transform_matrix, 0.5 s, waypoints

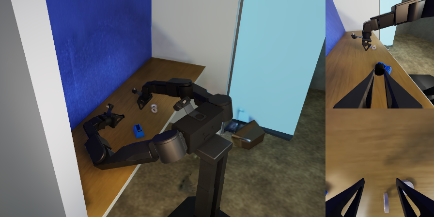R 781 -276 51, 23 7 -97, 31 -95 1, 73. L 652 40 180, 0 -96 -27, -100 0 0, 22. Base. Camera -512 926 1230, 56 -61 -56, -74 -68 0
right matrix: 0.922 0.309 0.234 0.781 0.302 -0.951 0.068 -0.276 0.244 0.008 -0.970 0.051; gripper: 0.073
left matrix: 0.004 -1.000 0.000 0.652 -0.272 -0.001 -0.962 0.040 0.962 0.004 -0.272 0.180; gripper: 0.022
base: 0.000 0.000 0.000

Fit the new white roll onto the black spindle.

right matrix: 0.944 -0.225 0.242 0.766 -0.217 -0.974 -0.059 -0.366 0.249 0.003 -0.969 0.047; gripper: 0.074
left matrix: 0.005 -1.000 0.000 0.652 -0.270 -0.002 -0.963 0.040 0.963 0.004 -0.270 0.180; gripper: 0.000
